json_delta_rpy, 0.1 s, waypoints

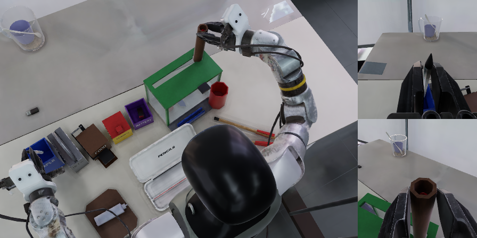R 378 -187 265, 81 51 -28, 54 -84 4, 24. L 318 307 215, 99 -4 -16, -4 -100 -1, 7. Camera -51 124 968, 34 -19 -92, -49 -87 0

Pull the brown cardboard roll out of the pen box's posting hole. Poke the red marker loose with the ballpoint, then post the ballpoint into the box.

{"right": {"position": {"x": -1.3, "y": -0.7, "z": 17.7}, "rotation": {"roll": 0.5, "pitch": -1.0, "yaw": 2.8}, "grip": 0.00}, "left": {"position": {"x": -0.5, "y": 3.5, "z": 6.4}, "rotation": {"roll": 0.4, "pitch": -1.3, "yaw": 0.6}, "grip": 0.00}}
